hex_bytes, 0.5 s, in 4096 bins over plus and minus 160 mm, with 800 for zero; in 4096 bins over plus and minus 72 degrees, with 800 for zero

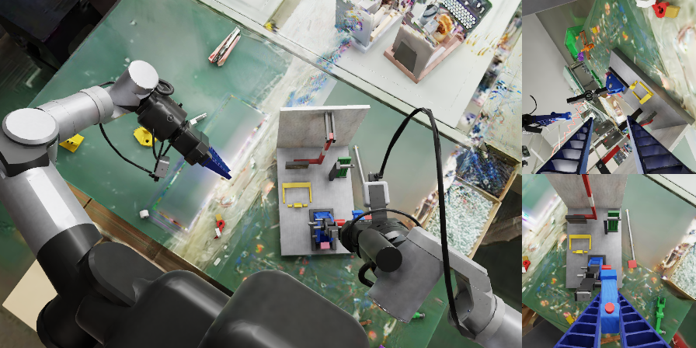R 207 851 141, -3 89 45, 100 0 6, 20. L -81 936 275, 66 52 -54, -14 79 60, 45. Camera 1130, 0 96 28, 100 0 0

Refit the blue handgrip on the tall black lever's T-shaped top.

D168E051A854AF670DFFF8008008008008008008EC
